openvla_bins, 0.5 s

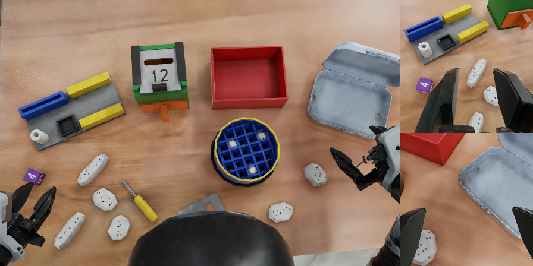R 281 16 613, -38 -54 76, 89 -44 13, 82. L -251 91 537, 22 -62 75, 97 18 -13, 33. Camera 689, 0 -25 -97

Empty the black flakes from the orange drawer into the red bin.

128 128 128 128 128 128 255 144 118 140 127 127 118 101
